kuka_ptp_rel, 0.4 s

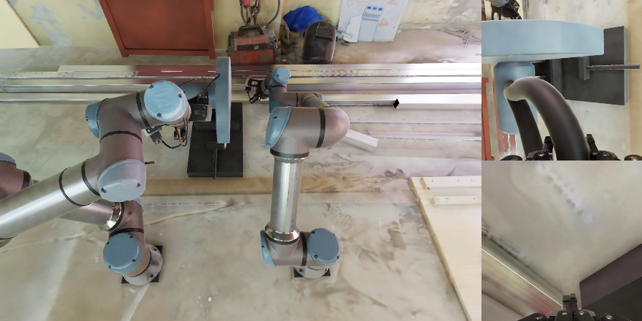R joints 87 -52 87 -147 -69 -43, 784 -147 97, 39 34 -86, -70 72 -4, 0. L joints 13 -117 98 -74 -56 -162, 343 118 467, 56 9 -82, -83 7 -56, 32. Camera -191 -41 1084, 52 -2 -85, -3 -100 1

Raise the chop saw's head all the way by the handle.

L: PTP_REL {A1 0.64, A2 0.39, A3 -0.58, A4 -0.22, A5 -0.25, A6 0.77}
L: GRIP(0.0)
